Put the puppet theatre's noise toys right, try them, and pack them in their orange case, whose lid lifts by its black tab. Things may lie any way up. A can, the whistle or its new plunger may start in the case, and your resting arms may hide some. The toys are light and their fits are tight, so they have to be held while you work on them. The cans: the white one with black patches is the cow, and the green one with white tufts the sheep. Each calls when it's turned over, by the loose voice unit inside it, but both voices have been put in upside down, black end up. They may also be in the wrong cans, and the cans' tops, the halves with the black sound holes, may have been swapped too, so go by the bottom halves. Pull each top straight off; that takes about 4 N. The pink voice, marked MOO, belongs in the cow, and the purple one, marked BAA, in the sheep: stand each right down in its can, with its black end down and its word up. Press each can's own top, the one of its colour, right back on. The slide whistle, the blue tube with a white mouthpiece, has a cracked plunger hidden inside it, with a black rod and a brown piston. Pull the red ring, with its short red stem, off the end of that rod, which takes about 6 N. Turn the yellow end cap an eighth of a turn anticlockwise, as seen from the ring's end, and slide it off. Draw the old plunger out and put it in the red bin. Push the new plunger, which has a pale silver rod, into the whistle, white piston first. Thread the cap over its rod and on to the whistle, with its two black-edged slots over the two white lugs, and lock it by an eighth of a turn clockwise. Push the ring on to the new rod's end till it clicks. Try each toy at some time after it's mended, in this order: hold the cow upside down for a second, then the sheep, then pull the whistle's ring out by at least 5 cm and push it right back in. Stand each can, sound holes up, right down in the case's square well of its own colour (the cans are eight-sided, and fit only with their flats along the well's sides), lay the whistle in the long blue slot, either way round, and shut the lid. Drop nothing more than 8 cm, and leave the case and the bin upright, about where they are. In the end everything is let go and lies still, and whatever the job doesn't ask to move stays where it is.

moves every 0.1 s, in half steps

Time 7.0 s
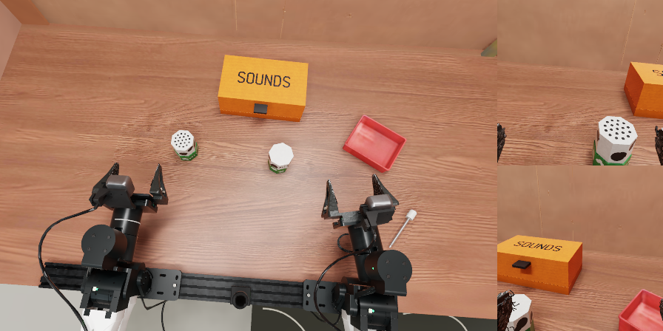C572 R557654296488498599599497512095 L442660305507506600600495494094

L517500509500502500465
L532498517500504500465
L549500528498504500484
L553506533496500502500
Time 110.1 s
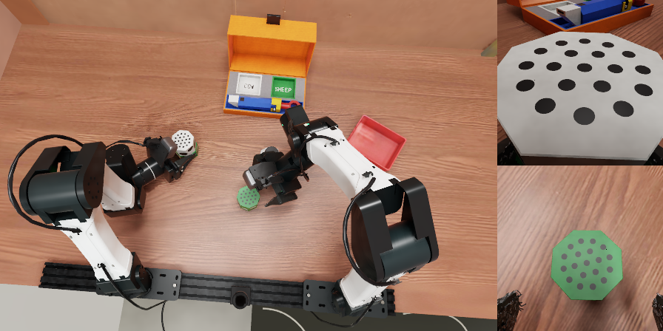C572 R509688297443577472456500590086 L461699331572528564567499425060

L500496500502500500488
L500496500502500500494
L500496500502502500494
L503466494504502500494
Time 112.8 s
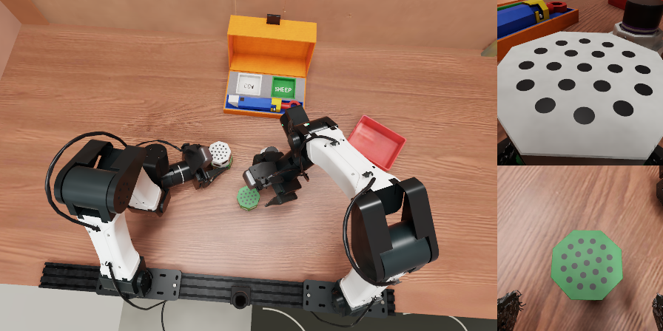C572 R509688297443577472456500590086 L485699323586527543545500411060

L500506498
L500506498
L500506498
R489490529 L500506498
R477478558498500498500 L500506498
R459456598498500502500 L500506498
R448446613497500506500 L500506498
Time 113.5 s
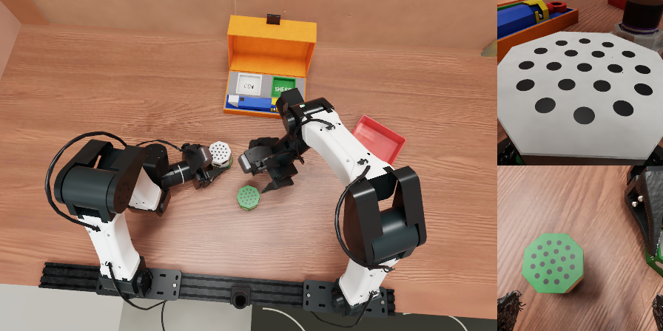C572 R506682307443577471456501590086 L485699323586527543545500410060

R446446611499500506500 L500506498
R447450605501500506500 L500506498
R453480582500500502500 L500506498
R458508566498500498500 L500504498
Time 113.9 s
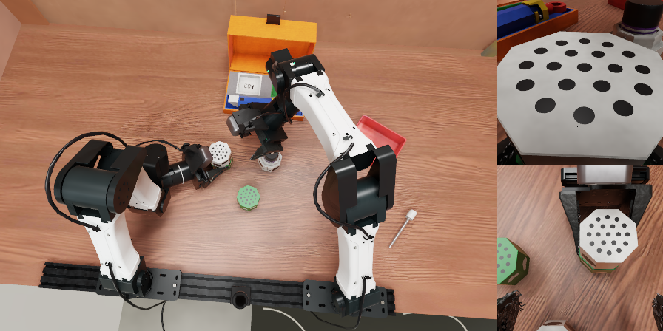C572 R500674324442577473457499590086 L485699323586527543544500410060

R456538530 L498504498
R451556508 L498504498
R462544497 L500504498
R479532490494500497500 L500504498
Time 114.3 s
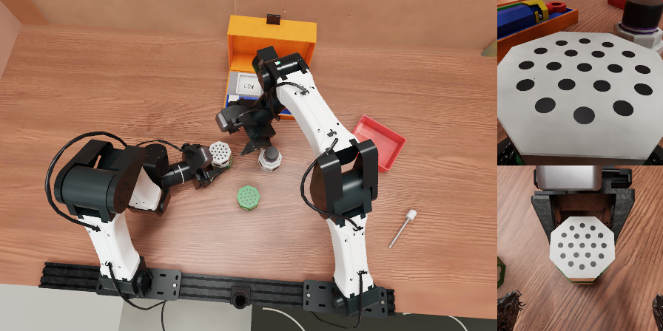C572 R494677327442577474456498590086 L485699323586527543544500410060

R491512493496500498500 L498504498
R495494494500500500500 L498504498
R496492496 L500504498
R496492496 L500504498
R496492496 L500504498
R496492496 L498504498
R496492496 L498504498
R496492496 L500504498
R496492496 L500504498
R496492496 L500504498
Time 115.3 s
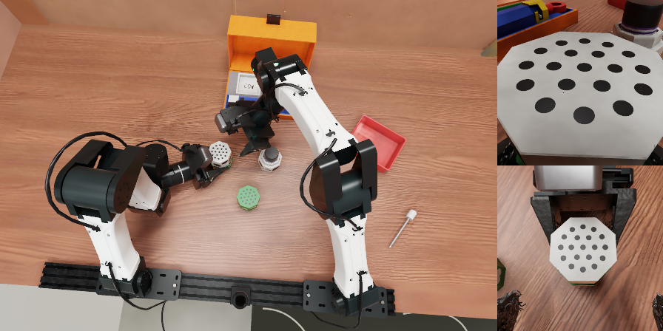C572 R493678327442577473457499590086 L485699323586527543544500410060

R496494496 L498504498
R496496498 L498504498
L500504498
hold
L498504498
R490508497 L500504498
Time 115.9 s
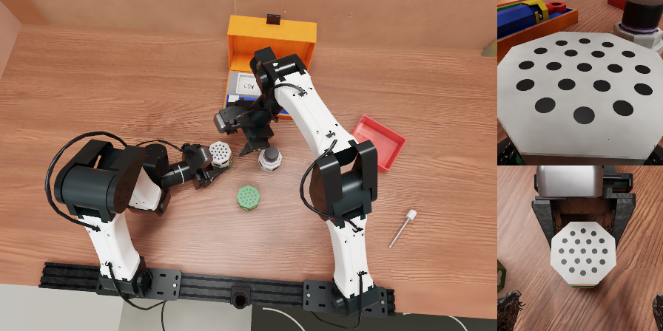C572 R493677326442577474456498590086 L485699323586527543544500410060

R479516494502500502500 L500504498
R471528487 L498504498
R468534483 L498504498
R468536483 L500504498
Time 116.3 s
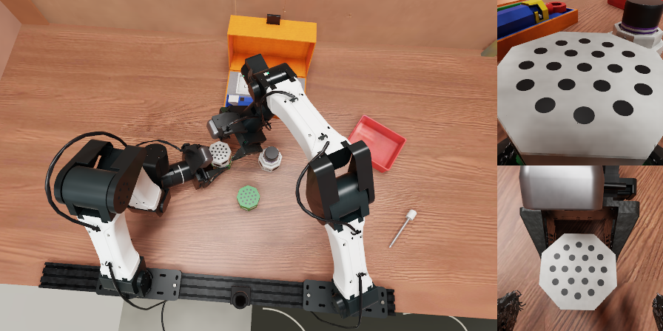C572 R488682325442577475456496589086 L485699323586527543544500410060

R471538485 L498504498
R474556482490504499500 L498504498
R478574482486504495500 L500504498
R487562485486502495500 L498504498
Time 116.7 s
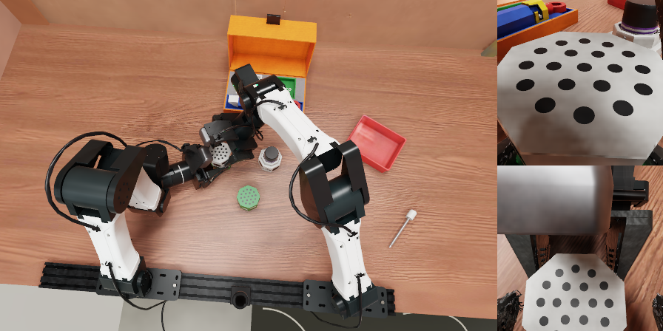C572 R483687323442577475456496590086 L485699323586527543544500410060

R495550488486502495500 L498504498
R499528494492502499500 L500504498
R500508498496502500500 L498504498
R500508498 L498504498
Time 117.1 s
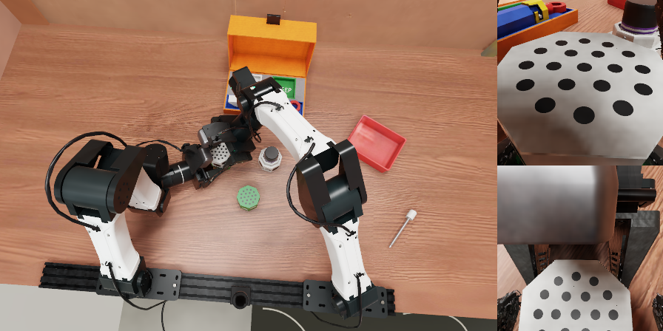C572 R482688322442577474457498590086 L485699323586527543544500410060

R500506498 L500504498
R500506498 L500504498
R500506498 L498504498
R500506498 L498504498
R500506498 L500504498
R500506498 L498504498
R500506498 L498504498
R500506498 L498504498
R500506500 L500504498
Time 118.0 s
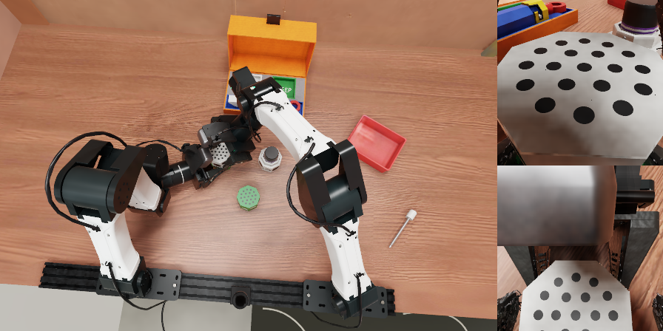C572 R482688322442577474457498590086 L485699323586527543544500410060

R500506500 L500504498
R502506500 L500504498
R502506500 L500504498
R502508500498500500494 L500504498
R502508500498500500494 L500504498
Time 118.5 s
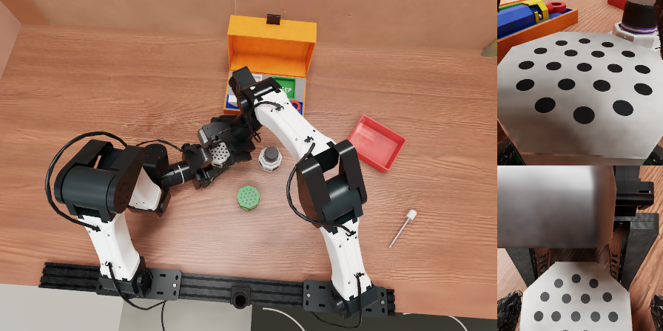C572 R482688322441577474457498590082 L485699323586527543544500410060

R502508500498500500488 L500504498
R502508500500500500488 L500504498
R502508500500500500488 L500504498
R500506500500500500488 L500504498
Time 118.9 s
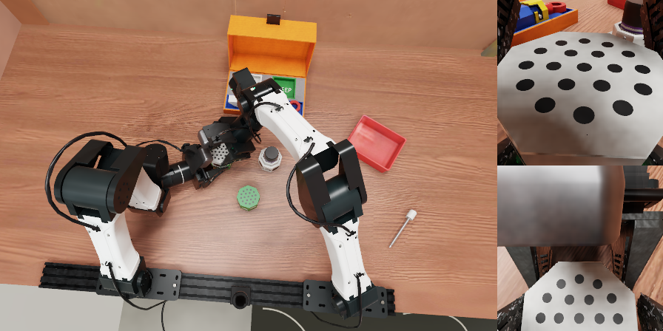C572 R482689322441576473457499590064 L485699323586527543544500410060

R500502502500500500488 L500504498
R500502504500500500488 L500504498
R499502508502500500488 L500504496
R499502508504500500488 L500504496
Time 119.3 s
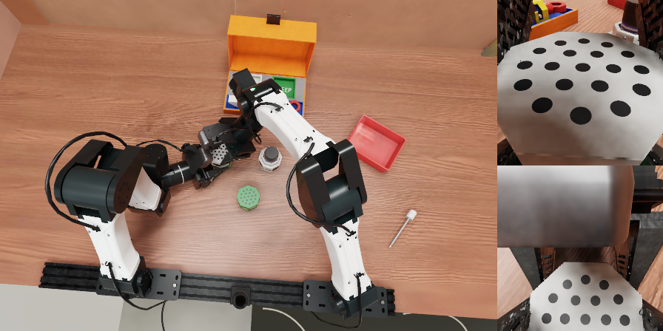C572 R482689321442576472457500590056 L485699323586527543544500410060

R499502508504500500494 L500504496
R499502508504500500494 L500504496
R493480515508500505494 L497510494496498500500
R486458523513500509504 L495516494494498503500
R484450520511500511500 L495524492490496503500
R483442518509498513500 L493526491488496505500
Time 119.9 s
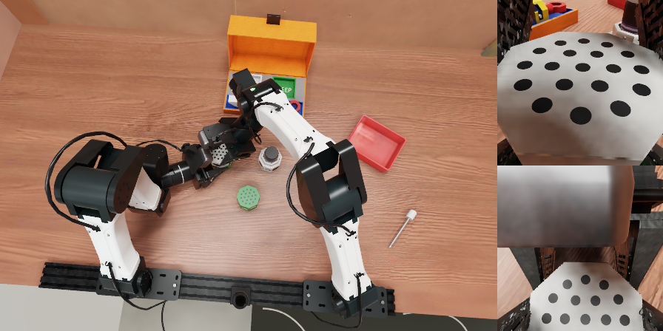C572 R482689321442576472457500590056 L485699323586527543544500410060

R480434518512498517500 L493526491490496505500
R476428518512498519500 L493524493490496503500
R477434516512498519500 L493524491490494503500
R477434516512498519500 L493524491490494505500
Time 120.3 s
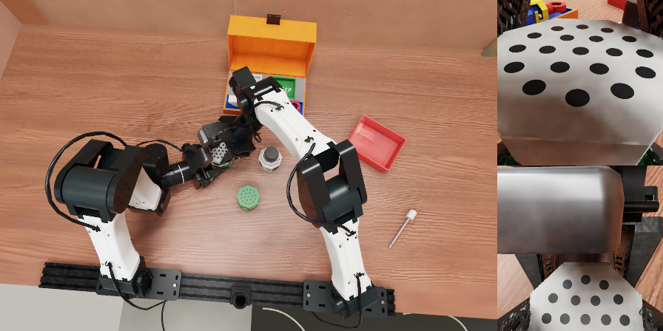C572 R482687321441576472457500590056 L485699323586527543544500410060

R481450512510498517500 L493526491490496505500
R481462508505498516500 L493524491490496505500
R483462508505498516500 L493524491490496505500
R483460508507498515500 L493524491490496505500
R483462508507498515500 L493524491490496505500
R483462508505498516500 L493524491490496505500
R483462508505500516500 L493524491490496505500
R481460508507498515500 L493524491490496505500
R483462508505498516500 L493524491490496505500
R483462508505498516500 L493524491490496505500
R483460508505500516500 L493524491490496505500
R481460508507498515500 L493524491490496505500
R483462508505498516500 L493524491490496505500
R483462508505498516500 L493524491490496505500
R483462508505500516500 L493524491490496505500
R500500500500500500500 L500500500500500500500
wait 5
L500500500500500500530
L500500500500500500530
